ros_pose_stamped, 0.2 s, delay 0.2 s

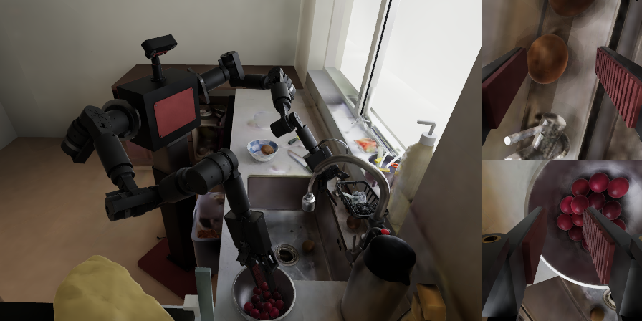R 732 -422 129, 34 -2 -94, -94 0 -34, 31. L 777 95 68, 62 4 -78, -57 -66 -49, 58. Camera 929 -826 824, -46 68 -57, 83 56 0
right_pose: {position: {x: 0.7319, y: -0.4224, z: 0.1292}, orientation: {x: -0.696, y: 0.696, z: -0.130, w: 0.115}}
right_gripper: {position: 0.0311}
left_pose: {position: {x: 0.7771, y: 0.0952, z: 0.0679}, orientation: {x: -0.862, y: 0.384, z: -0.292, w: 0.153}}
left_gripper: {position: 0.0576}

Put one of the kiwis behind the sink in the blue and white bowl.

right_pose: {position: {x: 0.7319, y: -0.4224, z: 0.1293}, orientation: {x: -0.696, y: 0.697, z: -0.130, w: 0.116}}
right_gripper: {position: 0.0336}
left_pose: {position: {x: 0.7814, y: 0.0989, z: 0.0659}, orientation: {x: -0.862, y: 0.386, z: -0.291, w: 0.155}}
left_gripper: {position: 0.0585}
